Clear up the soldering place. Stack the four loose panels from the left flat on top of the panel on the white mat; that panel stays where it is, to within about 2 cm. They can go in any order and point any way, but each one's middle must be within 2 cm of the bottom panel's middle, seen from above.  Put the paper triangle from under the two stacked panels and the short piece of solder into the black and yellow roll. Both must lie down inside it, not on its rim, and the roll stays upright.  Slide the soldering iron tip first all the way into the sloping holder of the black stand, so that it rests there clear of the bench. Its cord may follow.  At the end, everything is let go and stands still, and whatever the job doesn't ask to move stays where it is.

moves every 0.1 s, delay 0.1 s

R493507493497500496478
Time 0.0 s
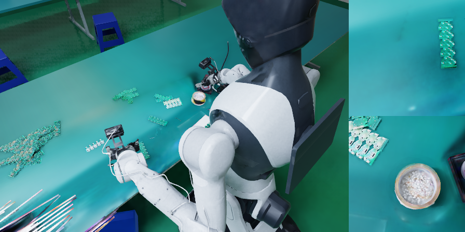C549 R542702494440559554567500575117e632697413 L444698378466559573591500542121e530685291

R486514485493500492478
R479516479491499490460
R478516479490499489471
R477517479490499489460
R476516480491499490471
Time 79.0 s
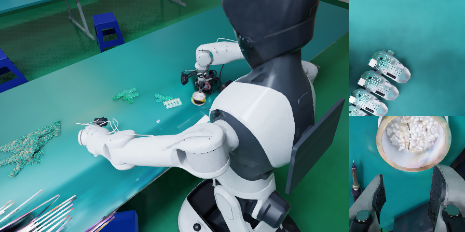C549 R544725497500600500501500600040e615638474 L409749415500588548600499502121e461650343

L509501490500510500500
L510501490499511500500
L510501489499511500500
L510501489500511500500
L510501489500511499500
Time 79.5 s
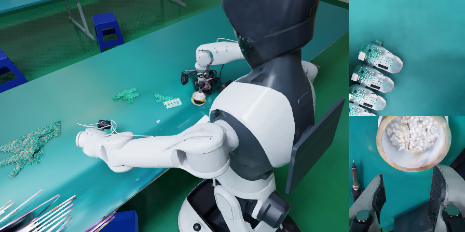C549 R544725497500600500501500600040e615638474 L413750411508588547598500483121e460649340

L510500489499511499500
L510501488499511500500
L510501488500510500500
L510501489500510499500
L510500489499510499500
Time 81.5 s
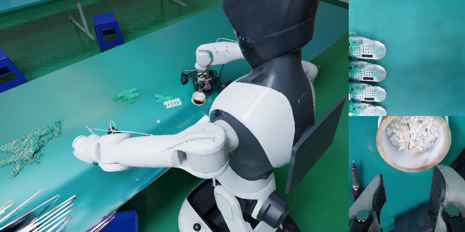C549 R544725497500600500501500600040e615638474 L424750398527588539582500443121e457644337

hold
hold
hold
L499494500
L497488501
L493483503
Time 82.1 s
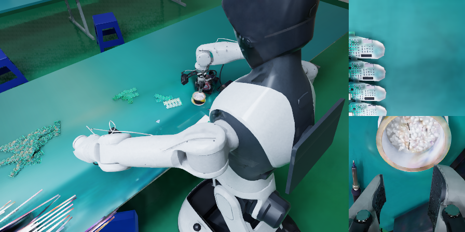C549 R544725497500600500501500600040e615638474 L424748397528588537582499442121e457641337

L490481506500500501500
L487484504494500506479
L483487502488501510479
L484486504487502511468
L485488505489501511479
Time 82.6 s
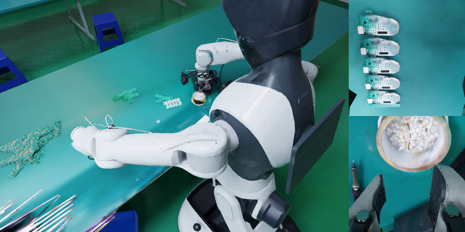C549 R544725497500600500501500600040e615638474 L417743395516597520581499441089e456636339

L491491506494501506487e501487514
L492492505495501505479e502489516
L487492501493501507481
L489492503494501506488
L492493504496501505500
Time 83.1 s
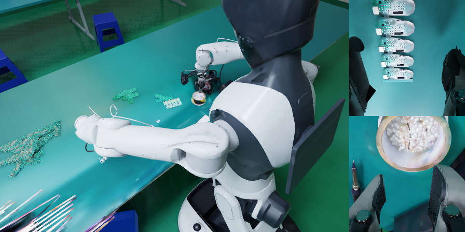C549 R544725497500600500501500600040e615638474 L414741395507600507580499440064e456632345

L493494504497500504500
L493494504497500504490
L493494504496500504490
L493494504497500504493
L495495505e503495510
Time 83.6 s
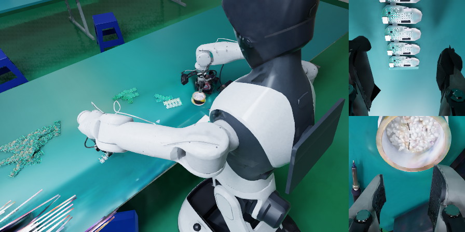C549 R544725497500600500501500600040e615638474 L412740395501600500580499439054e457631348

L497496505e502495507
L496496503
L497496504
L497496504
L498497503
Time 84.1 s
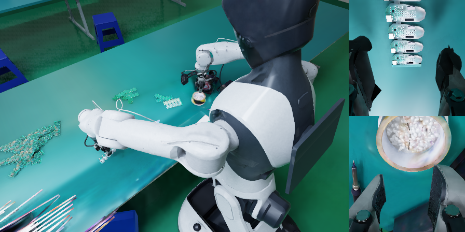C549 R544725497500600500501500600040e615638474 L411739395500600500579500439054e458631350

L499499502
hold
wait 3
L502513498500499500500
L503524497500498500500
L505524496
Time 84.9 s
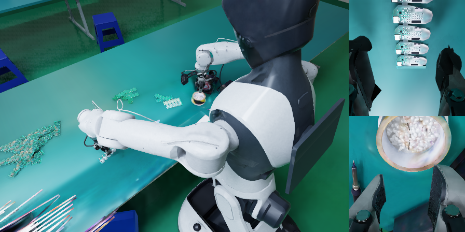C549 R544725497500600500501500600040e615638474 L411744395500600501581501441054e458633351

L503514498
L501508500
L500506500
L501505500
L501503500499500499469
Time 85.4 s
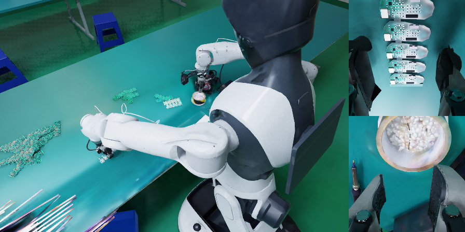C549 R544725497500600500501500600040e615638474 L411747395500600501581501441054e460637352

L502502500499500499469
L501502500500500500481
L501501499500500500490
L501501499500500500490
L501501499500500500490
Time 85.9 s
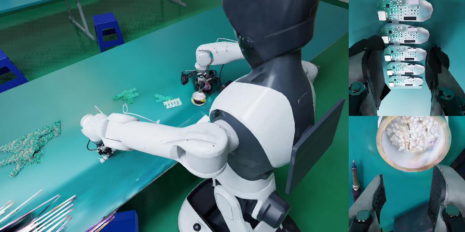C549 R544725497500600500501500600040e615638474 L412748395500600500581500441034e459636352

L501486499
L501470499
L498475502
L498490503e499490502
Le501497504
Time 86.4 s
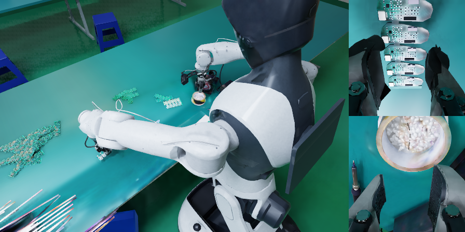C549 R544725497500600500501500600040e615638474 L412741395501600501581500441034e458631349

hold
hold
hold
hold
hold
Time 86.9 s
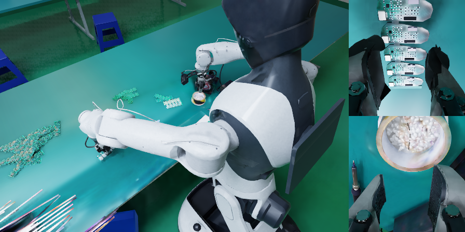C549 R544725497500600500501500600040e615638474 L412741395500600500581500441034e458629350

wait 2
L514499505
L529498509
L532497510
L531496510500502499490
L533496511
